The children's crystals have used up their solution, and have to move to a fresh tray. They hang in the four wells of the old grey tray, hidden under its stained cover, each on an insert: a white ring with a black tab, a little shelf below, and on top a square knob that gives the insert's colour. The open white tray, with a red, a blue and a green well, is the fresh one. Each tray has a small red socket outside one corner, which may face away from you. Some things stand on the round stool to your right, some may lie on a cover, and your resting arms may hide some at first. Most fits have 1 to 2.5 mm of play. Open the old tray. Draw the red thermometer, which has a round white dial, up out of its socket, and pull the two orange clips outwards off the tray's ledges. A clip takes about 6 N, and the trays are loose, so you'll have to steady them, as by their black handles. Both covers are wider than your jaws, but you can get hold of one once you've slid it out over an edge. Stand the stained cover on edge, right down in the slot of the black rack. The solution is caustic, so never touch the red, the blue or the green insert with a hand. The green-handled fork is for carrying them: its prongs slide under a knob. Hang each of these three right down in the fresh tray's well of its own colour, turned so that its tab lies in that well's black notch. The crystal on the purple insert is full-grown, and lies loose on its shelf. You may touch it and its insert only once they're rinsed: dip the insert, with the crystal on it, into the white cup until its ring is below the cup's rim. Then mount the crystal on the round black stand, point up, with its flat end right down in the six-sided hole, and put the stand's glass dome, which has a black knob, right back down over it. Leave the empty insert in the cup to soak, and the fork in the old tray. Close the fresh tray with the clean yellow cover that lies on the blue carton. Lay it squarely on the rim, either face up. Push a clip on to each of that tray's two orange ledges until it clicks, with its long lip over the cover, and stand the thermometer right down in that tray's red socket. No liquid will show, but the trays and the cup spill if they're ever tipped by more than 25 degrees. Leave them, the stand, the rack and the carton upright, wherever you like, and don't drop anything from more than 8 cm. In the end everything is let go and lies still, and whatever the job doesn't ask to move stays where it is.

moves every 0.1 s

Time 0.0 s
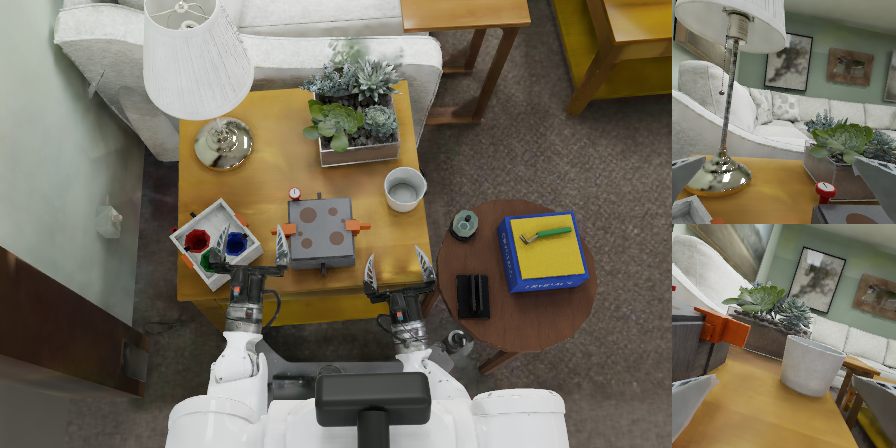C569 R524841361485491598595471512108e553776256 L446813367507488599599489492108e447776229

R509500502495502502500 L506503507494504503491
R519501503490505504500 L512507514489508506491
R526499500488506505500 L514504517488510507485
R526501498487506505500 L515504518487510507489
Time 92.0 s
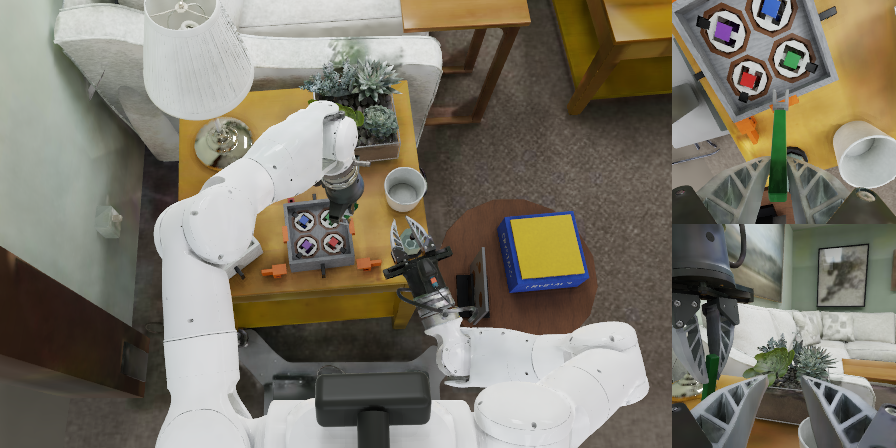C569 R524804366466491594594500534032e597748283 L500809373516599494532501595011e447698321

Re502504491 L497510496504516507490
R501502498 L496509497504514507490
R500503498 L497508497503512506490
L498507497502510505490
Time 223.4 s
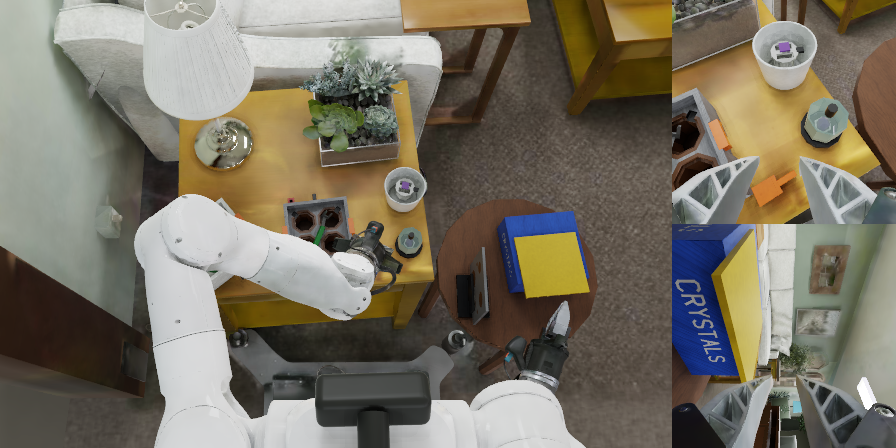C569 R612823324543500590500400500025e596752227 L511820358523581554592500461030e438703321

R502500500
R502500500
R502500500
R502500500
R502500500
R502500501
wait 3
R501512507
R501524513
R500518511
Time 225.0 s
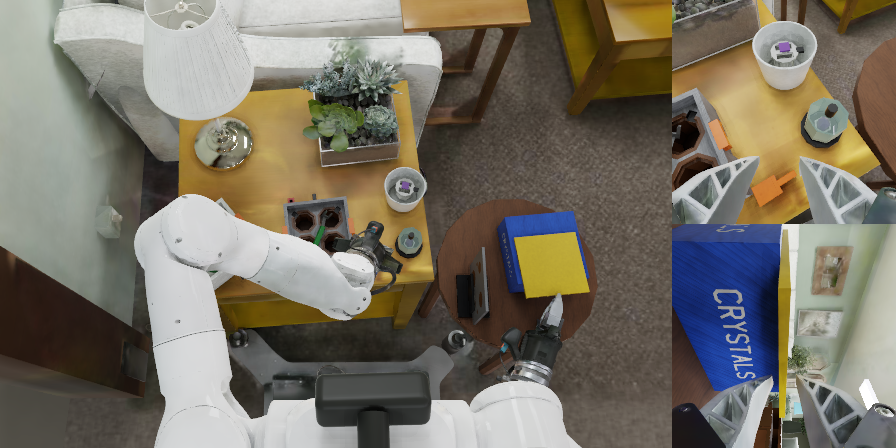C569 R613833331542501591500400500025e589761233 L511820358523581554592500461030e438703321

R499501511
R499500512
R500499509
R499500507
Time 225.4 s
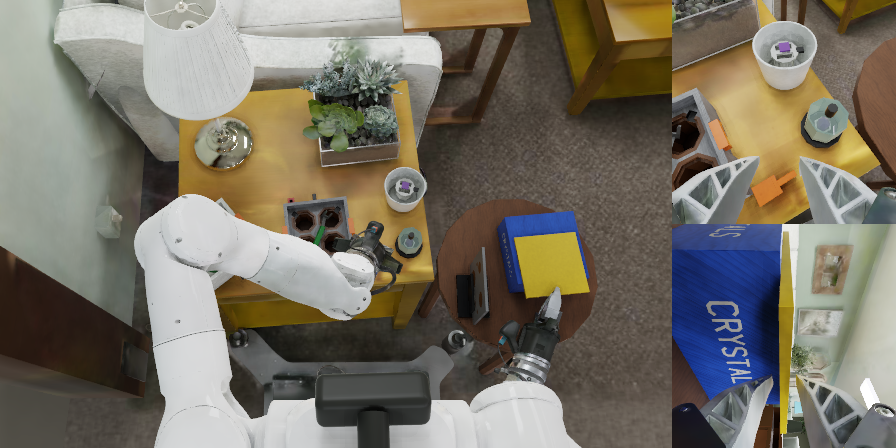C569 R612833335543500590501400500025e588762235 L511820358523581554592500461030e438703321

R499500506
R499500506
R499500506
R499500507
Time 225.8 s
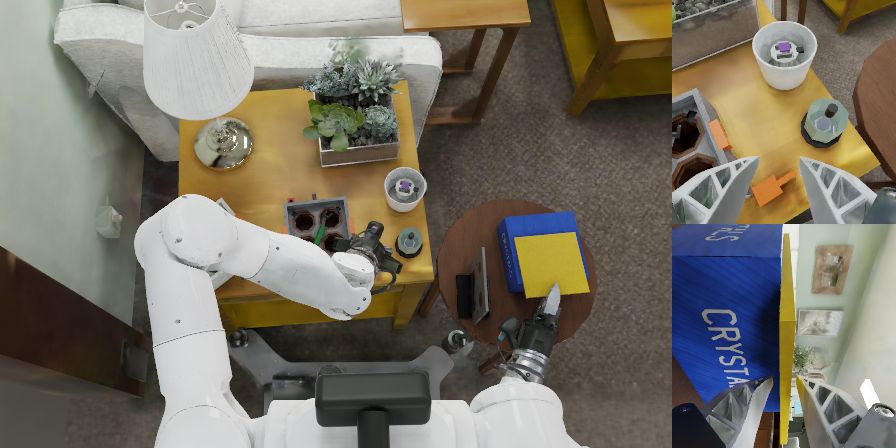C569 R612833337543500590501400500025e587762236 L511820358523581554592500461030e438703321

R499500507
R500500505
R500500502
hold
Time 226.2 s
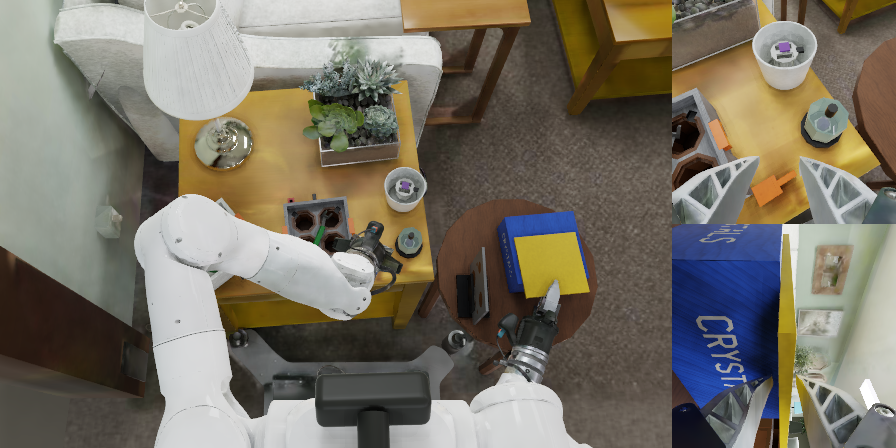C569 R612833338543500590500400500025e587763237 L511820358523581554592500461030e438703321

R499500500501500499476
R499500500501500499476
R499500501500500500489
R499501501500500500496
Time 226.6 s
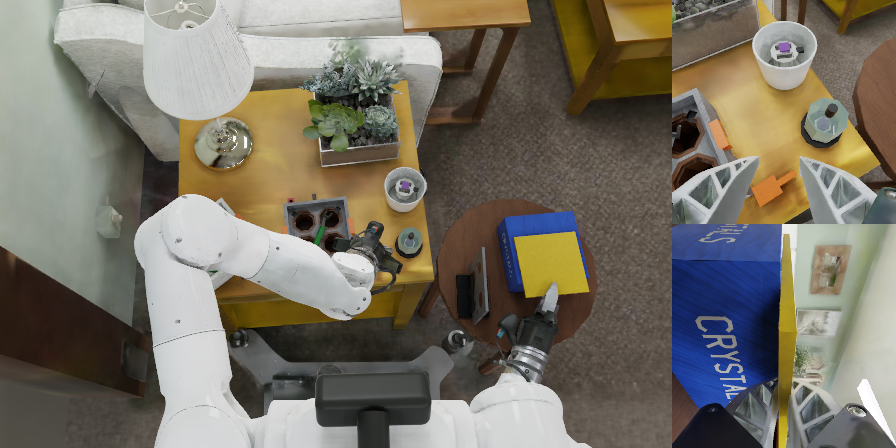C569 R612833339543499590500400499006e587763237 L511820358523581554592500461030e438703321

R500501500500500500495
R500501500500500500495
hold
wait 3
R499490499 L498491497499498492500
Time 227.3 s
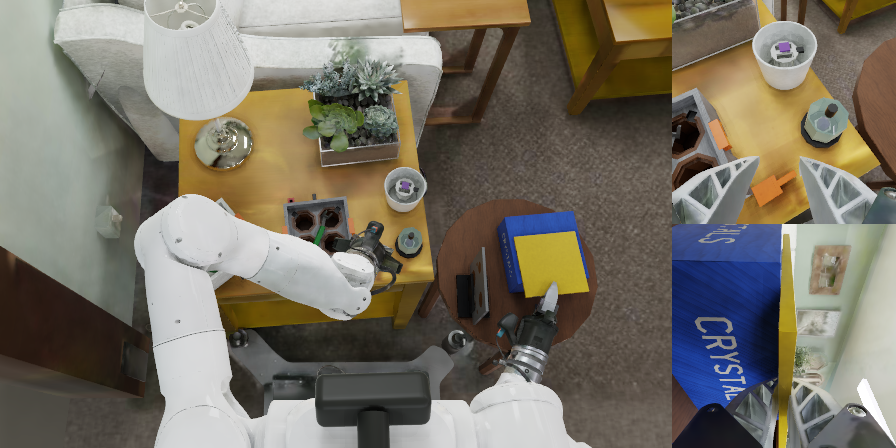C569 R612833339543499590500400499006e586763237 L511820358523581554592500461030e438703321

R499480499 L495482495498496485500
R495468500500496500495 L490480494497494483500
R492465500500492500495 L489482494497495484500
R494474499500493500495 L492489495498497490500
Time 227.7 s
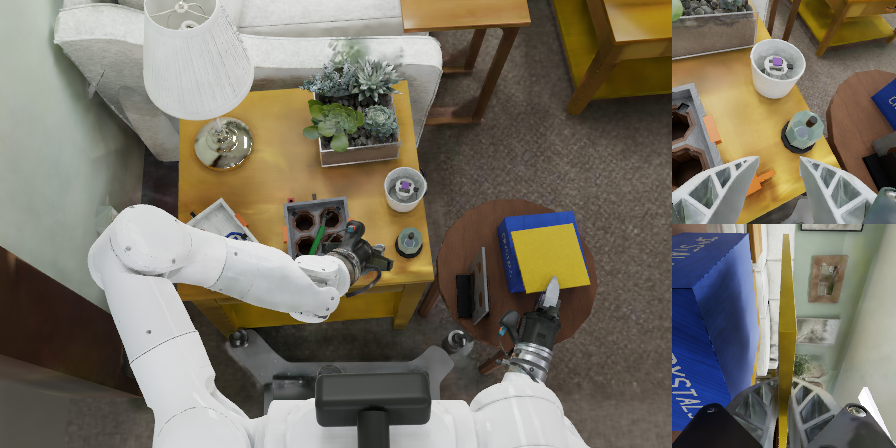C569 R609822339538500593501400500006e595755233 L509812355538576553591476467030e421702315

R494475499500493499495 L492491496499497491500
R489469500500491499495 L494490494499497489500
R487463501500489499495 L489492493498496489500
R484465501500488499495 L490493491498496488500
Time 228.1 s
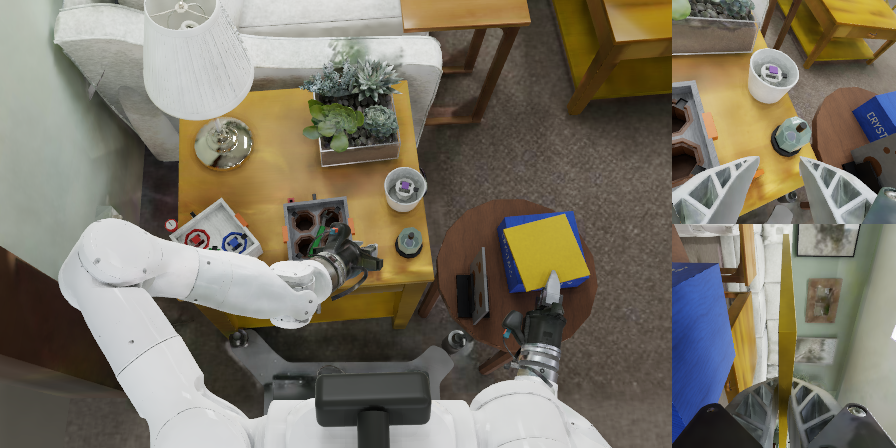C569 R604810339526500597500400499006e604744231 L507808353548569554588462471030e411703309

R482466500500488499495 L489493491498495487500
R483470500500489500495 L489496491497496489500
R477475501500489500495 L488497490497496488500
R471478502500488499495 L487496489498496486500
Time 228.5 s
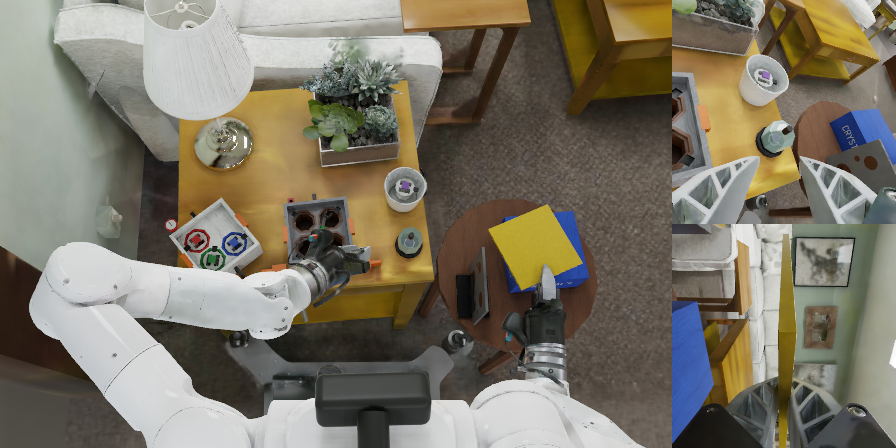C569 R598801340513500599501400500006e611733233 L504805350556562555582447476030e402706303

R473482502500490499495e512481513 L486499490498496489500
R471489502500490500495 L487501490498496490500
R466492504501489500495 L488499489498496488500
R466492505501490500495 L486502488497496489500
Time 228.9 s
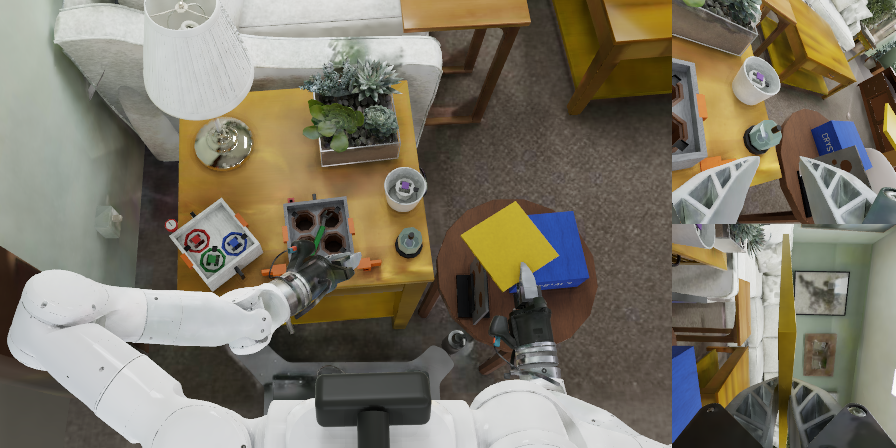C569 R585797340498501600500400501006e614729237 L500803346564552557572433481030e394710294

R466494505501490500495 L485503489497496490500
R463495505501489500495 L485503490498496489500
R462495505501490501495 L484504489498496488500
R462495505501490501495 L483505488497496489500
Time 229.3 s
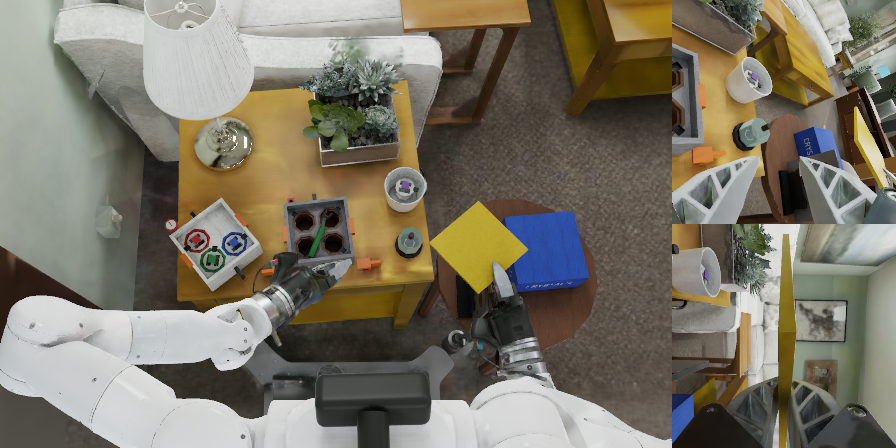C569 R571796341483501599499400501006e614730239 L495802342569542559560422485030e389714286

R462495505502490501495 L483505488497495489500
R462495506502490500495 L485504488497496489500
R463495506501490500495 L485504488497496489500
R463494506501490501495 L485503489498496489500
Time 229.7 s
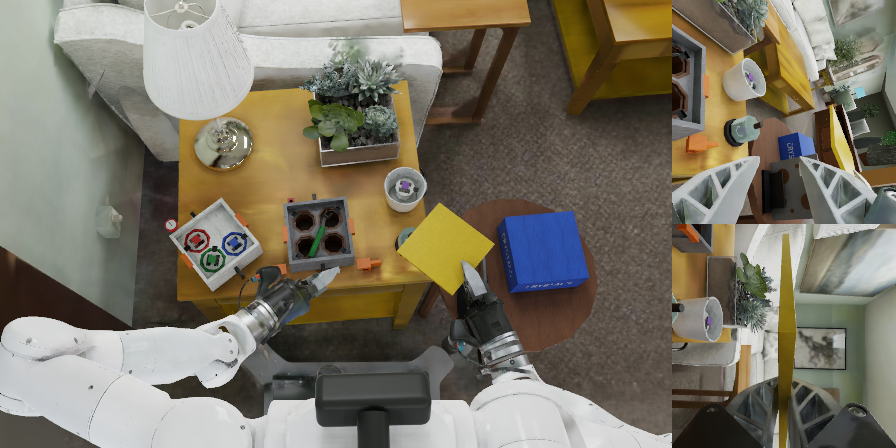C569 R555797342469501595499400501006e613732240 L490802338572531561546412490030e387717279

R462494506502490501495 L485504489498496489500
R462494505502490501495 L485504489498496489500
R463495506501490501495 L485504488497497489500
R463495506501490501495 L486505487497497489500
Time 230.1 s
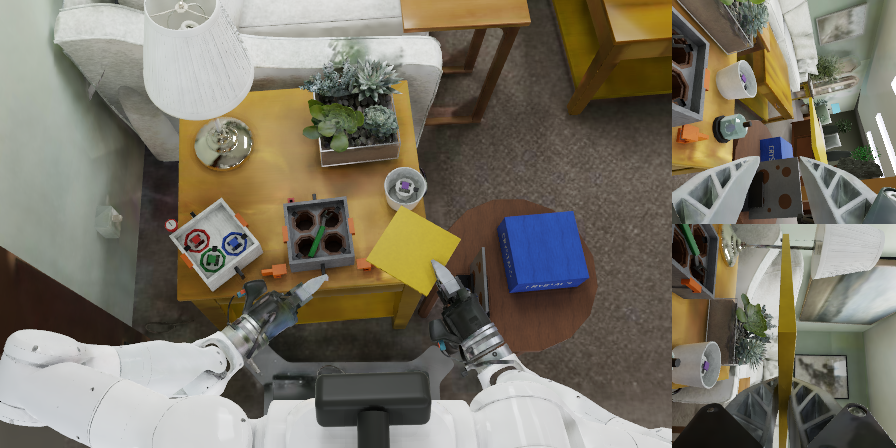C569 R540797343455501589499400501006e612736242 L484802334574520564531405494030e386721276

R462493506502490501495 L486504488498496489500
R462494506502490501495 L487504487498497488500
R463495506501491501495 L487504487497497488500
R463494506501491501495 L487505488497497489500
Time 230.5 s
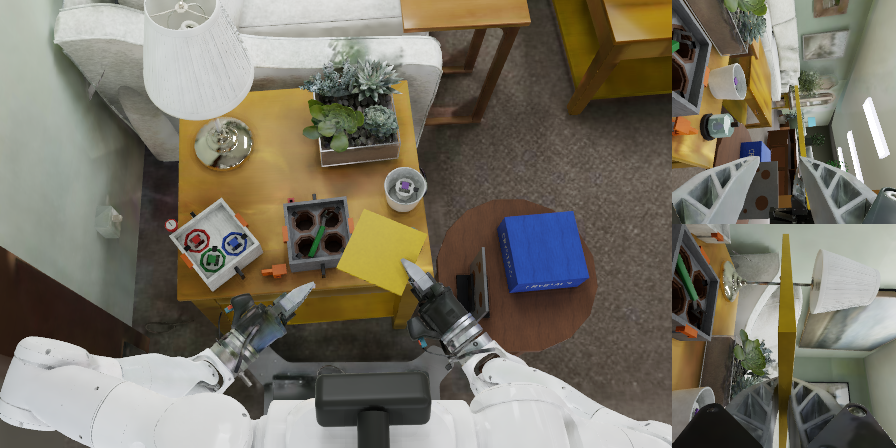C569 R523797344441501581499400501006e610741245 L478802329573507568512401498030e387726275

R462493505502490501495 L488504487498497489500
R463494506502490501495 L488504488498497489500
R477495506501494501495 L493504491498498494500
R477496506502494501495 L498504496
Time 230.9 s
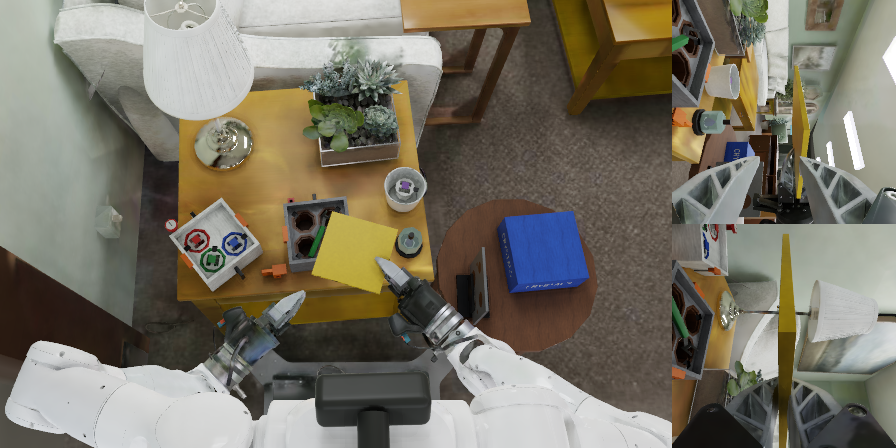C569 R512796345433501574500400501006e607746248 L474802325571500571500400500030e388731274

R471501503501491500495 L501500499
R470500504501491501495
R476497506502494501495
R486497505501497501495
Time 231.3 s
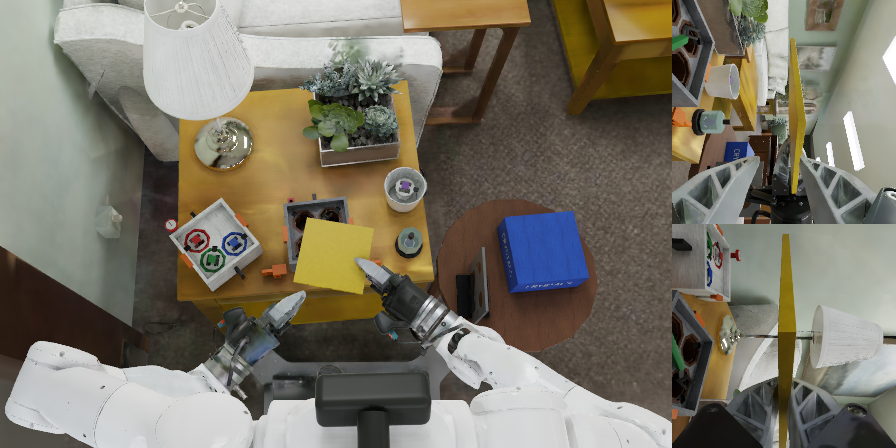C569 R500798345424500566500400500006e603751252 L474802325571500571500400500030e388731274

R489500503501496501495e496504509
R490505502501496500495
R492504503501497500495
R493501503501497501495
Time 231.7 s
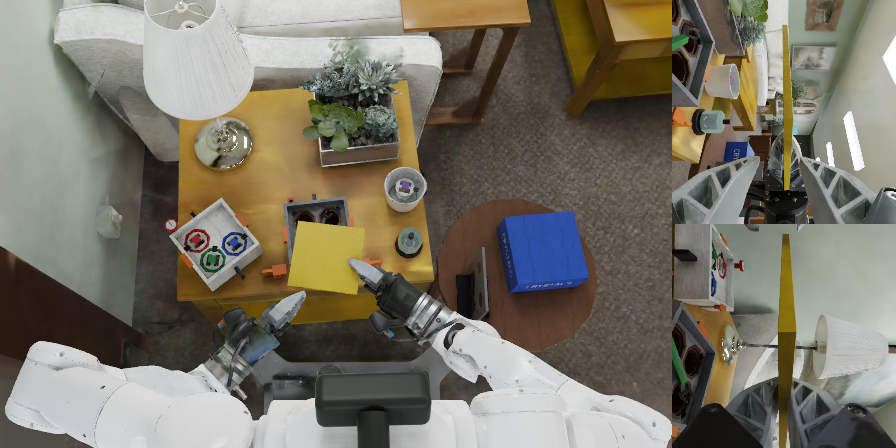C569 R497801345421501562499400501006e602753255 L474802325571500571500400500030e388731274

R494502502501497501495
R494501502 Le498502494
R494500501501498501495 Le498502494
R495500500 L498501500
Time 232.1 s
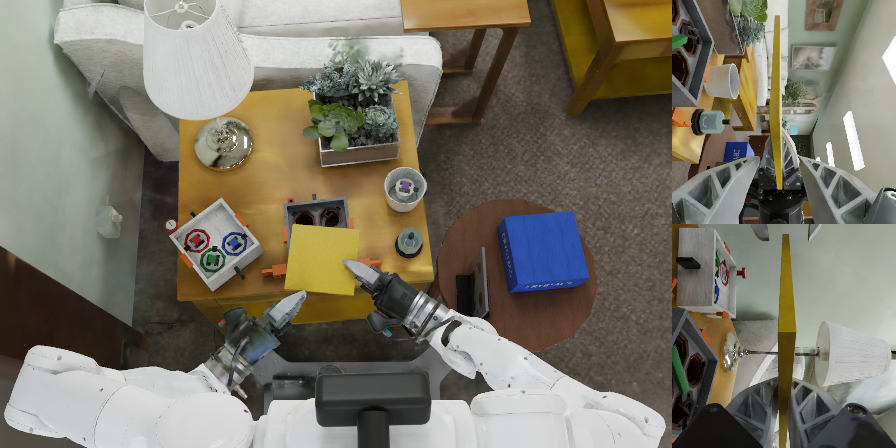C569 R495803345419500559500400500006e600754256 L474802325571500571500400500030e387731272

R496500502501498501495
R496499501
R498497502
R498497501
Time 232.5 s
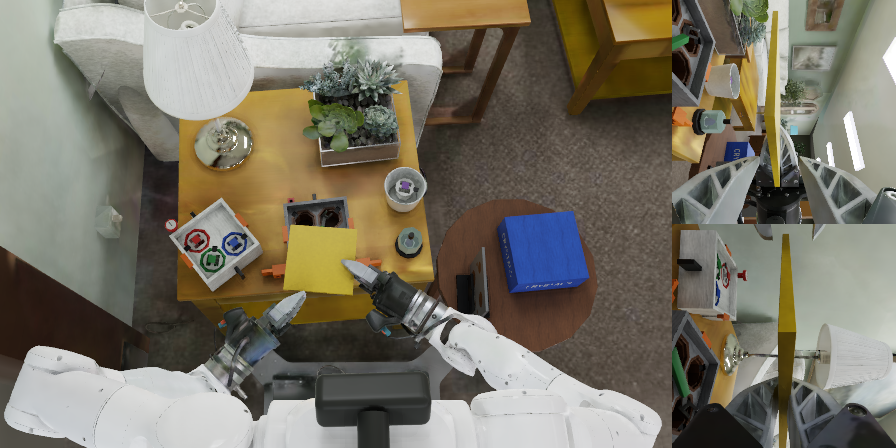C569 R494804346419500558500400500006e599755257 L474803325571500571500400500030e387731272

R499497500
R499497500
R499496500
R499497500
R499497500
R499496500
R499496500
R499496500
R500497500
R500497500
R500497500
R500498500
R500498500
R500498500
R500498500
R499498500
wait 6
L507500506
